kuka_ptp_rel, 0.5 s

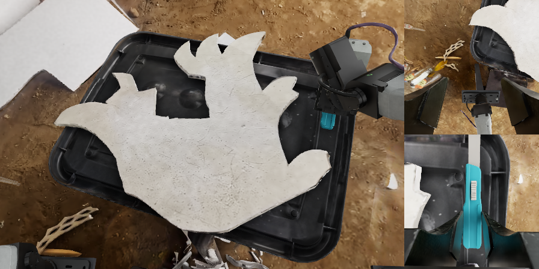R joints 30 107 73 -28 29 37, 394 -249 64, 60 -21 -77, -27 -96 6, 30. L joints 12 86 111 -87 6 10, 278 447 302, 47 -1 -88, 0 -100 1, 87. Camera -1 0 709, 44 8 -90, 3 -100 -8

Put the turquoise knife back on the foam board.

R: PTP_REL {A1 18.54, A2 9.49, A3 14.14, A4 -10.92, A5 4.92, A6 12.10}
R: GRIP(0.0)
